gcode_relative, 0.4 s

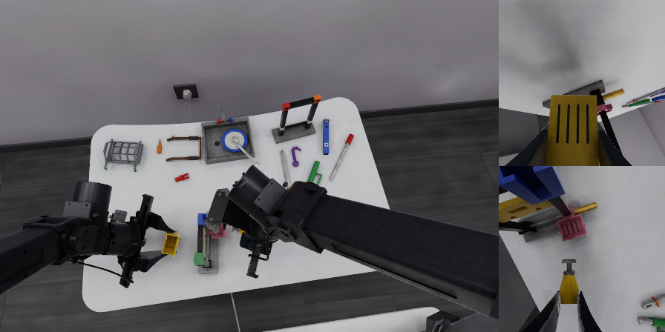R 247 -26 102, 8 28 -96, 92 -39 -3, 17. L 255 145 71, 0 -60 -80, 89 -37 27, 40. Camera 135 -7 743, 37 -5 -93, -13 -99 0

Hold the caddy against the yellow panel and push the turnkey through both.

T1 G91 G1 X-10.0 Y36.9 Z2.6 A1.4 B-0.9 C10.9 S0.0
T2 G91 G1 X-6.8 Y-17.8 Z-6.1 A-6.8 B14.4 C8.8 S0.0
